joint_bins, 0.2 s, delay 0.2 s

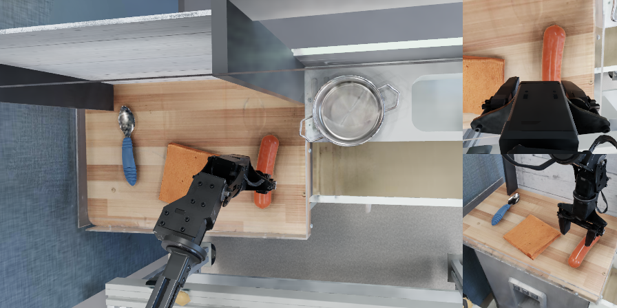R joints -13 8 26 4 54 -8, 283 -69 57, -2 1 -100, -17 -99 -1, 49. Camera 344 -257 719, -4 30 -95, -3 -95 -30

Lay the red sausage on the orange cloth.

125 130 129 128 125 125 227
